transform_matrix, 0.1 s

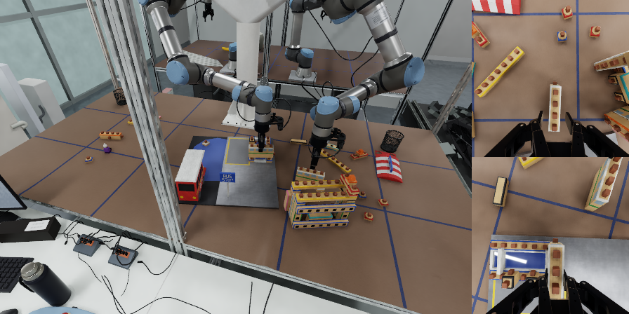R 438 196 92, -1 1 -100, 97 23 -1, 32. L 511 461 109, 0 1 -100, 100 -6 0, 54. Camera 1442 365 842, -75 -23 -62, -29 96 0
right matrix: -0.227 0.974 -0.010 0.438 0.974 0.227 0.008 0.196 0.010 -0.007 -1.000 0.092; gripper: 0.032
left matrix: 0.056 0.998 -0.003 0.511 0.998 -0.056 0.009 0.461 0.009 -0.004 -1.000 0.109; gripper: 0.054

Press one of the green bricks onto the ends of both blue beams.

right matrix: -0.226 0.974 -0.010 0.441 0.974 0.226 0.009 0.195 0.011 -0.008 -1.000 0.091; gripper: 0.000
left matrix: 0.054 0.999 -0.003 0.511 0.998 -0.054 0.009 0.461 0.009 -0.004 -1.000 0.109
